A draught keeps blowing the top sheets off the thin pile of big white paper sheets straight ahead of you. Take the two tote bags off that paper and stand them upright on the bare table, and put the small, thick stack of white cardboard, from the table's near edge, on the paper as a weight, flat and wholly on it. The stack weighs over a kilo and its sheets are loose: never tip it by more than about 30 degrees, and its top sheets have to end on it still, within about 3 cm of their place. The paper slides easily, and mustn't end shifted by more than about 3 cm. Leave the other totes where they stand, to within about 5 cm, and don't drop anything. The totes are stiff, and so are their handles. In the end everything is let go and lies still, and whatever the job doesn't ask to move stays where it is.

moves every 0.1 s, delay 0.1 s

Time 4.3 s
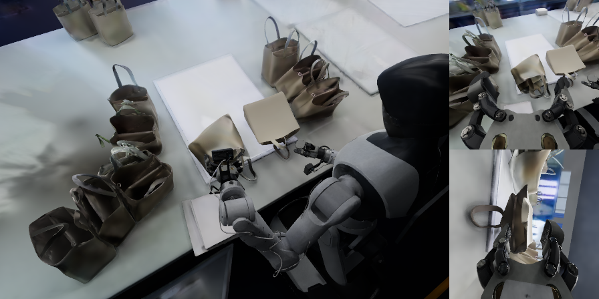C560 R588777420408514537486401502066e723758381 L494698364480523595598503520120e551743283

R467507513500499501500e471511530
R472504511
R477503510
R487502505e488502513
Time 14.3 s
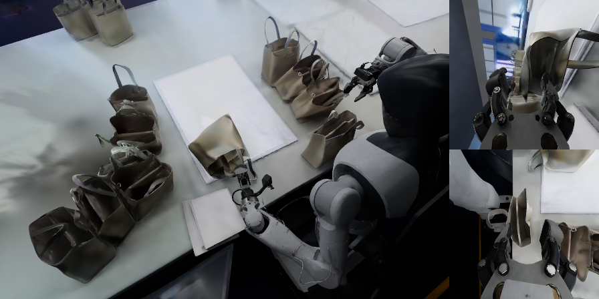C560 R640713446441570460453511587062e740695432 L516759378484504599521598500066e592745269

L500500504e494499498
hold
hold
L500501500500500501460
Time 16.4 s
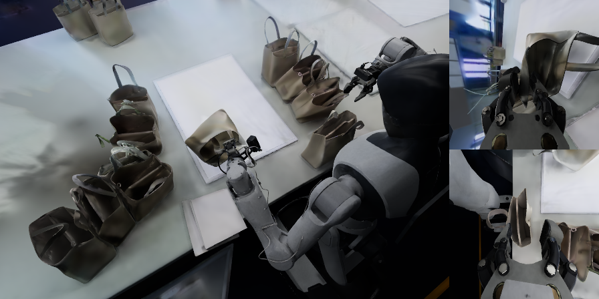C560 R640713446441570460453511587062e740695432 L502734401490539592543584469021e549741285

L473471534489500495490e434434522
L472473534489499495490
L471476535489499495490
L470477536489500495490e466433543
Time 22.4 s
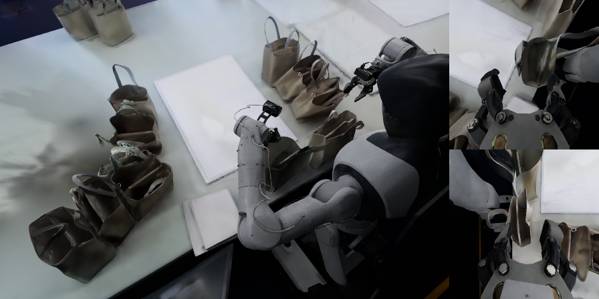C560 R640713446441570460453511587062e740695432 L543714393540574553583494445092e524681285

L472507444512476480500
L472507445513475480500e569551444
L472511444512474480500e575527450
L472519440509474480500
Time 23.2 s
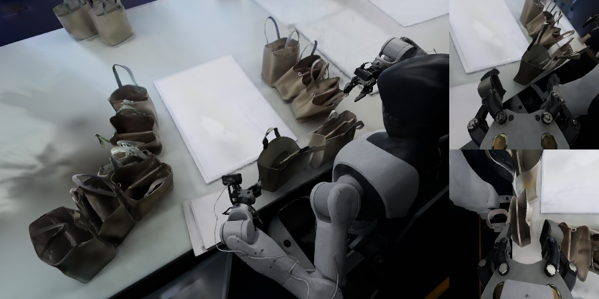C560 R640713446441570460453511587062e740695432 L521726347518530594587451499092e575718250

L482539441511475480500
L484542443512474481500
L485545445512474481500
L487548449512475481500
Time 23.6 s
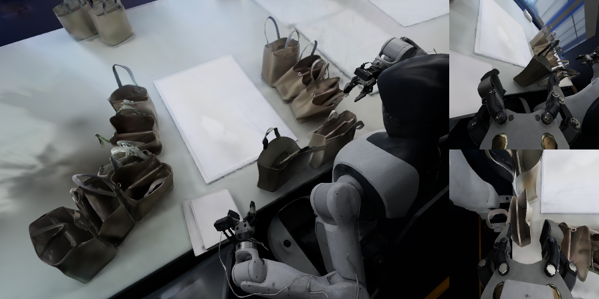C560 R640713446441570460453511587062e740695432 L514742324489513598567428518092e595721251

L487551453512475481500e525525520
L489554459513475480500e522530524
L490555463514475480500
L491557469513476480500
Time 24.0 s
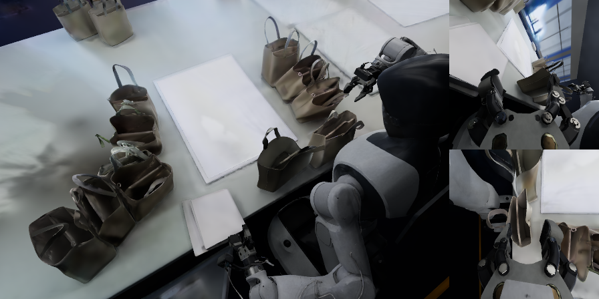C560 R640713446441570460453511587062e740695432 L509763305457505590537410522092e606729258

L492560472513477480500
L494555480512480483500e505526526
L496551485510482485500e504525526
L495538490508486489500
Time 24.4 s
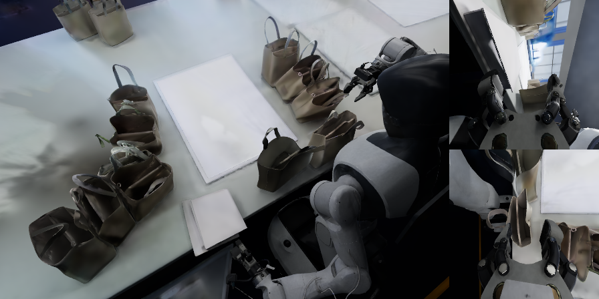C560 R640713446441570460453511587062e740695432 L507785295433506574506401513092e609738266

L497531492507489491500
L498516496504494495500
L500506499501498498500
hold
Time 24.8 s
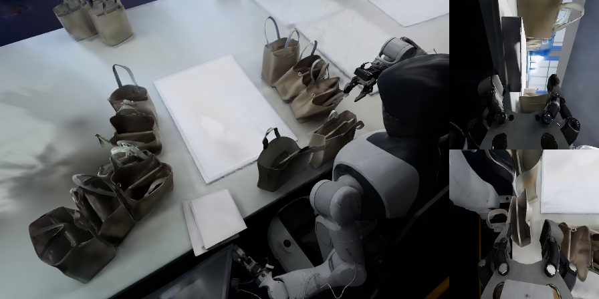C560 R640713446441570460453511587062e740695432 L506795293425508566494400505092e609742271

hold
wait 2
L491512503504501503500
L483523507507502507500
L475526515508501507500
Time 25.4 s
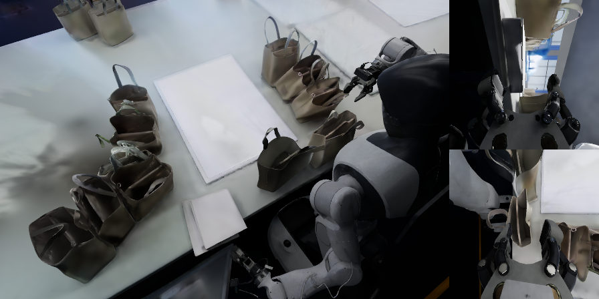C560 R640713446441570460453511587062e740695432 L504798293426503567498400502092e604745273

L473523518507501506500
L472513523505501505500
L470506526504500503500
L476501524503500502500
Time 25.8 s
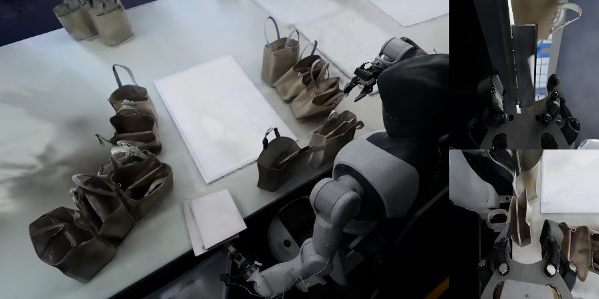C560 R640713446441570460453511587062e740695432 L494805300427491568506400494092e585753280

L481500520
L488500513
L492499509501500502500
L496500505e495503508
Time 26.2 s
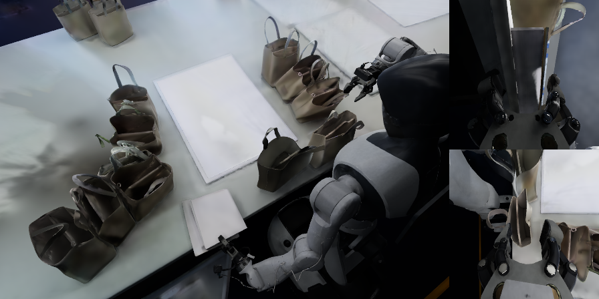C560 R640713446441570460453511587062e740695432 L488805307427489568507401492092e580754284

L497500502
L498499499
hold
hold
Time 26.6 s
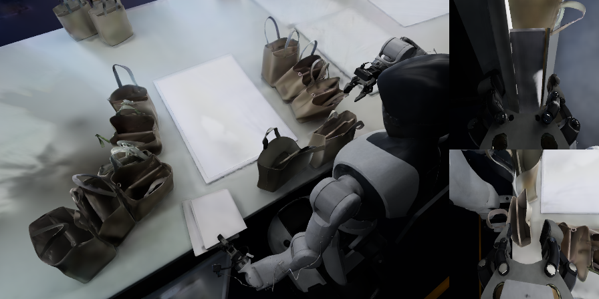C560 R640713446441570460453511587062e740695432 L487805308427488568509401492092e578755286

hold
L500500500500500500460
L500500500500500500460
L500500500500500500460
L500500500500500499460
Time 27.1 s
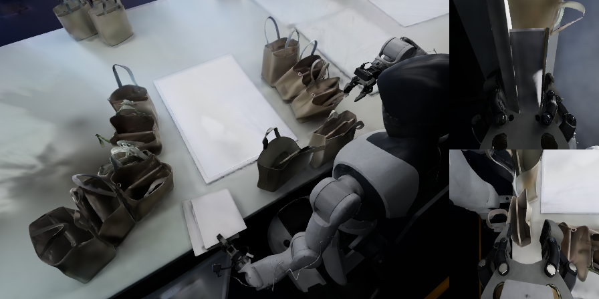C560 R640713446441570460453511587062e740695432 L487805308427488568509401491074e578755286

L500500500500500499460
L500500500500500500460
L501496499
L501492499
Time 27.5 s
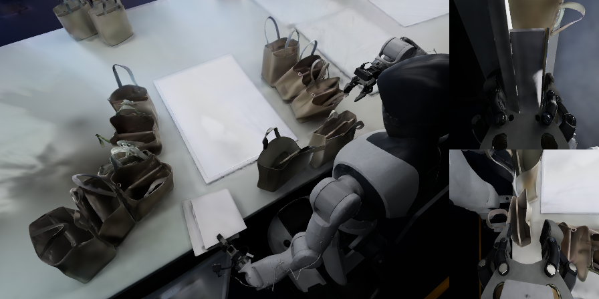C560 R640713446441570460453511587062e740695432 L487805308427488567508401491074e579755285

L501483498
L500475498
L500468498
L499464498500500502460
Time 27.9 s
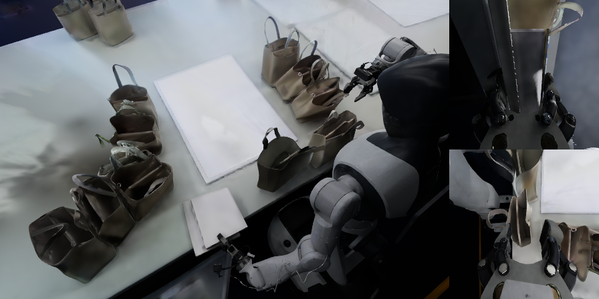C560 R640713446441570460453511587062e740695432 L488800307427490568506401492072e586754283

L496463499500500503460
L496466499501500503460e516498500
L497477499501500503490e509501504
L495484499501499504490
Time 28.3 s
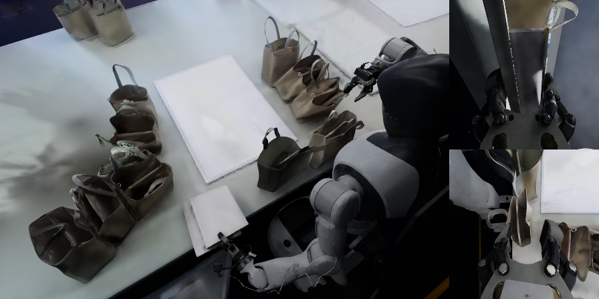C560 R640713446441570460453511587062e740695432 L489792307428492569504400492072e594752280

L494488500501499504490
L495489501501499503490
L495489500501499503490
L495489499501499503490
